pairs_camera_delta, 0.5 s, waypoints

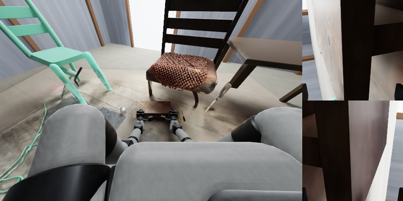R 192 118 862, 1 -45 89, 2 -89 -45, 70. L -94 120 863, -1 -44 90, 0 90 44, 70. Base. Camera 696, 0 -70 -72

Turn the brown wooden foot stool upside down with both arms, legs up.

R: position x=+0 y=+2 z=+3 rotation rx=+0.4 ry=+0.1 rz=-0.9 grip=+1 | L: position x=+3 y=-3 z=+1 rotation rx=+1.3 ry=+0.3 rz=+0.1 grip=+1 | base forward=+0 left=+0 turn_left=-0.1
